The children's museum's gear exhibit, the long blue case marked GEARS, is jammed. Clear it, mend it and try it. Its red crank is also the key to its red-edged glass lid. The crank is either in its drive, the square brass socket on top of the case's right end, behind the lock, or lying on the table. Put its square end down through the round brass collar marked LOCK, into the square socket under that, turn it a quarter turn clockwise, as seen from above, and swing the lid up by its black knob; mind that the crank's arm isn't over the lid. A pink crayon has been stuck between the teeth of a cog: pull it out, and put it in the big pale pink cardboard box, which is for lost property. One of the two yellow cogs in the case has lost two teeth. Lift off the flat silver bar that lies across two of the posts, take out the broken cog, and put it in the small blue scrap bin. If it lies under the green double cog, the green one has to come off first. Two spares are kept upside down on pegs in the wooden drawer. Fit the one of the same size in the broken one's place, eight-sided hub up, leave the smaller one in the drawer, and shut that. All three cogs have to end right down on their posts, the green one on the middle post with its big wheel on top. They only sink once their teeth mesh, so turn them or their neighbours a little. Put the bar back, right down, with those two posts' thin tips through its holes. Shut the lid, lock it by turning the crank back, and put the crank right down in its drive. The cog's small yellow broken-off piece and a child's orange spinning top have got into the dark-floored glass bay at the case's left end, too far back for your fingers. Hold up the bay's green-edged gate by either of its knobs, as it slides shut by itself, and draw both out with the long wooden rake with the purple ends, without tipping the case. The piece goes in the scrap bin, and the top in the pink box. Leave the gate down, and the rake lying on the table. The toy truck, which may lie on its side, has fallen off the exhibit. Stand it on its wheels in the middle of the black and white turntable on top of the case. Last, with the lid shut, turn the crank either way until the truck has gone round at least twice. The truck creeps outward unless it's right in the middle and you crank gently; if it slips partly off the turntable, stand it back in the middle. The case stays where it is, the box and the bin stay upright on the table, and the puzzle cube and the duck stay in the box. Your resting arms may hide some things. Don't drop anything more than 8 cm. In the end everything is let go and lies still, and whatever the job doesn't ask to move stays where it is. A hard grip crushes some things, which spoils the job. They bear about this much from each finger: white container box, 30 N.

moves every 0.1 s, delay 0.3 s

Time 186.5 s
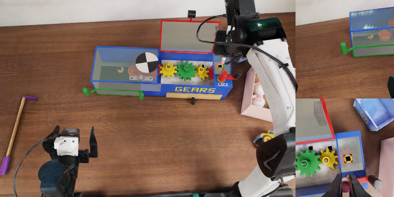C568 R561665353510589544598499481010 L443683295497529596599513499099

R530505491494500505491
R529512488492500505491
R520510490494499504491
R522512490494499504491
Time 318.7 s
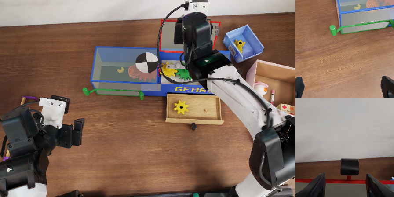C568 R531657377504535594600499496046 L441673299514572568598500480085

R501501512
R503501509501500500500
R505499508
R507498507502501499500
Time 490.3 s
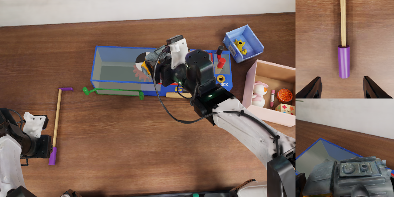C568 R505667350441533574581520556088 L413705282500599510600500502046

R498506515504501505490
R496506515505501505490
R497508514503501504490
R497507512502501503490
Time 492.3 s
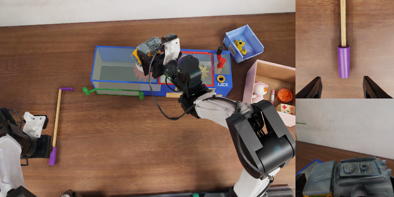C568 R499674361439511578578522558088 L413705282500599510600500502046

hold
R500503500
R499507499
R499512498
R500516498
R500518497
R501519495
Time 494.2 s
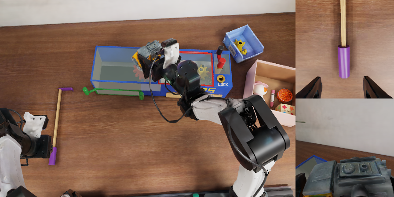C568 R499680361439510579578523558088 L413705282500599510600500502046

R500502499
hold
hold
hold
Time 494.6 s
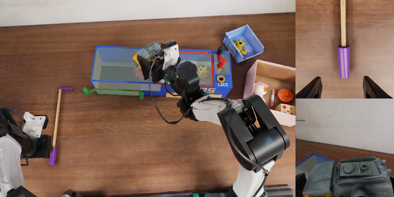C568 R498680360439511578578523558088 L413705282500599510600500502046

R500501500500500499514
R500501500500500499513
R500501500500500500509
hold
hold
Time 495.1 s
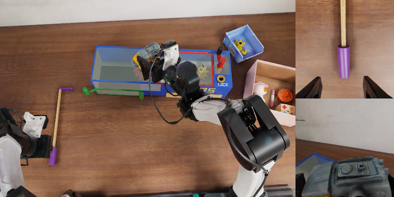C568 R498680360439511578578523558099 L413705282500599510600500502046

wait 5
R504496490499499499500
R508491480498498498500
R511477476
R512456478504498501500
R518447487505502501500
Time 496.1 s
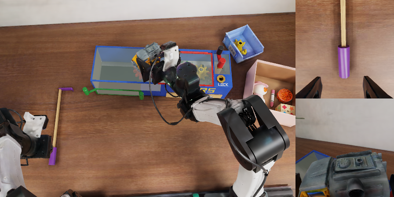C568 R499683359439515578579523557099 L413705282500599510600500502046

R524452494502505499500
R532459503498508496500
R540460512497510494500
R533457516502509496500
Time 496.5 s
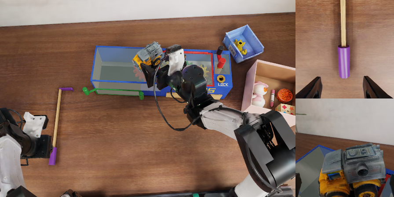C568 R503676351439520577579524556099 L413705282500599510600500502046

R533454516502509496500
R537461514496510494500
R545466516493512492500
R547465519493512492500
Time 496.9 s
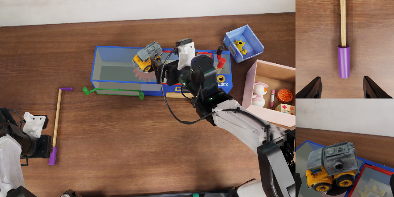C568 R512675353447534578585524547099 L413705282500599510600500502046

R547470519493512492500
R546475520492512491500
R545485522491512491460
R545495523489511490460
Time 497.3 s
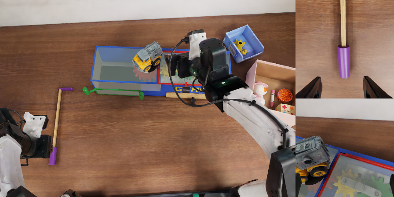C568 R527673356463556574593521530099 L413705282500599510600500502046

R546500523488511490460
R546498523489511490476
R532491519496508493488
R530491517497507493500
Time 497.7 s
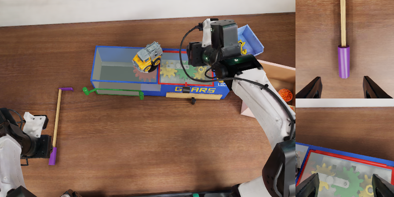C568 R538675360477571566597516517054 L413705282500599510600500502046

R529492514495507493500
R531494516494508493500
R525493514497506495500
R521491513499505496500
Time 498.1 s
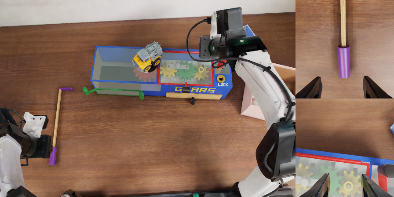C568 R548677364489581558599509506036 L413705282500599510600500502046

R519489512500505497500
R520490513500505498500
R519491511500505498500
R517492510500504498500
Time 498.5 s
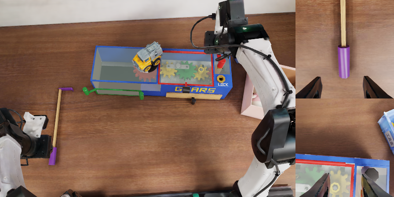C568 R553679367496586552600504500036 L413705282500599510600500502046

R516491510500504498500
R516491510500504499500
R516491510500504499500
R514491508501504499500
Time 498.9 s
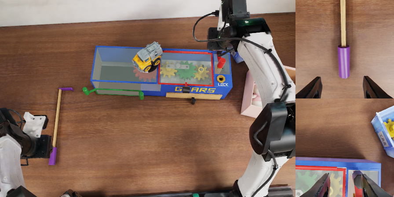C568 R557680369500587549600502497036 L413705282500599510600500502046

R511490506502503499500
R509490504502503500500
R508490504502502500500
R508490504503502500500
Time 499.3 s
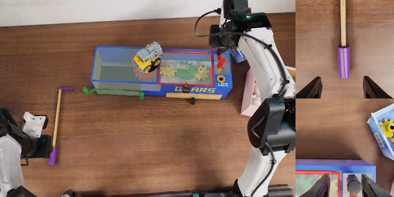C568 R559680371502588547600500495036 L413705282500599510600500502046

R508490504502502500500
R507492504
R504494503
R502499501
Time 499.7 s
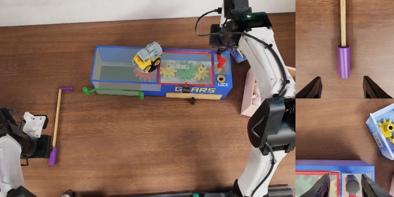C568 R559679371502588547600500495036 L413705282500599510600500502046

hold
hold
hold
hold
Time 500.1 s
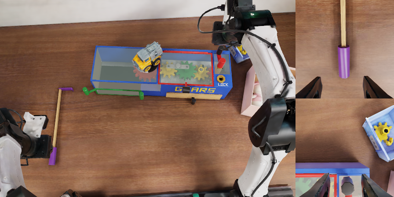C568 R561677372503587548600500493036 L413705282500599510600500502046

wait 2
R499505498
R499511495
R499517492
R499519487
R498511488
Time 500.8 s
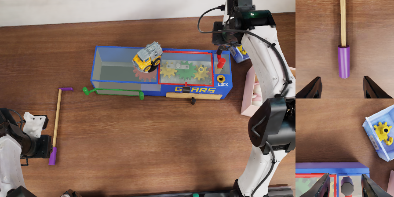C568 R561679373503587549600500493036 L413705282500599510600500502046

R498500490
R498493491504500500500
R498490492505500500500
R498492491504500500500
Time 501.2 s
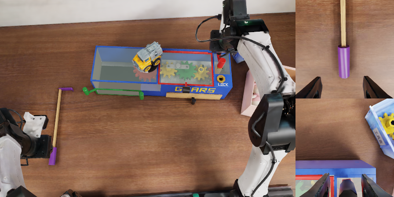C568 R561688370503589545600500493036 L413705282500599510600500502046

R498494491503500500500
R497496491
R497495492503499500500
R497491493503499500500
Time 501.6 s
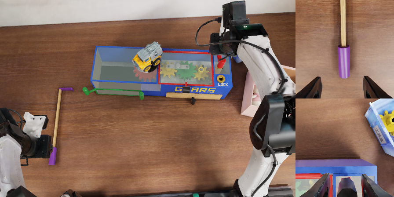C568 R561690369504589546600500492036 L413705282500599510600500502046

R496488494503499500500
R497487495504499500500
R497487495504499500500
R497487495503499500500
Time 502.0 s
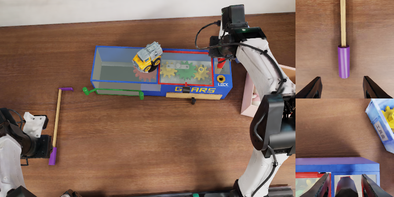C568 R561692368504589545600500492036 L413705282500599510600500502046

R497487495503499500500
R497488496503499500500
R498494497
hold
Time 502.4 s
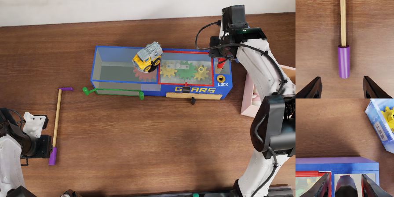C568 R561690368504588547600500492036 L413705282500599510600500502046

R499503499
R499503500
R499502500
hold
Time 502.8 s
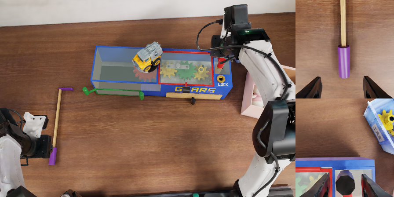C568 R561688367503587549600500492036 L413705282500599510600500502046

R499502500
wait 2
R499501500500500500478
R499501500500500500478
R499501500499500500490
hold
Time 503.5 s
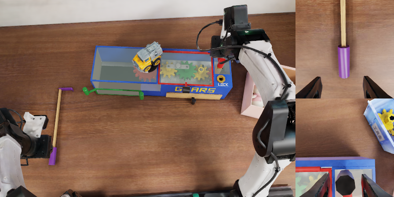C568 R561688367503587549600500492024 L413705282500599510600500502046

hold
hold
R500500500500500500506
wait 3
R503500500
R506501499
R508500499
R511501498
R512500498
R514501497
R516501496
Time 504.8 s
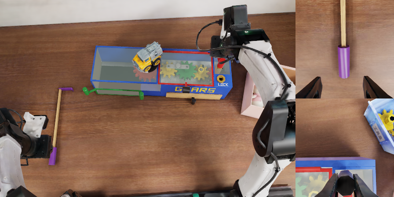C568 R561688367503587549600500493018 L413705282500599510600500502046

R517501496
R519501495
R519501495
R516501495
